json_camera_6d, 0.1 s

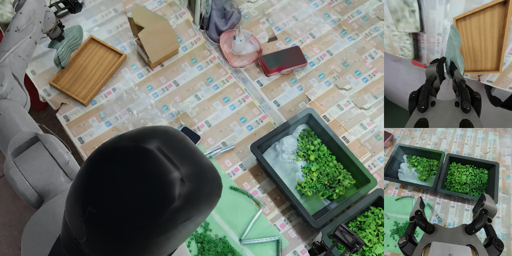R 374 307 1197, 57 -27 78, 73 61 -32, 121. L -439 -309 1574, 1 4 100, 66 75 -4, 9. Camera 1451, 0 -43 -90
{"right": {"position": [0.374, 0.307, 1.197], "rotation": [0.383, -0.747, -0.543, 0.729, 0.606, -0.318], "gripper": 0.121}, "left": {"position": [-0.439, -0.309, 1.574], "rotation": [0.749, -0.662, 0.021, 0.662, 0.748, -0.035], "gripper": 0.009}}

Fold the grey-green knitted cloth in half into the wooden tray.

{"right": {"position": [0.374, 0.307, 1.197], "rotation": [0.383, -0.747, -0.543, 0.729, 0.606, -0.318], "gripper": 0.121}, "left": {"position": [-0.438, -0.311, 1.574], "rotation": [0.750, -0.661, 0.017, 0.661, 0.750, -0.034], "gripper": 0.000}}
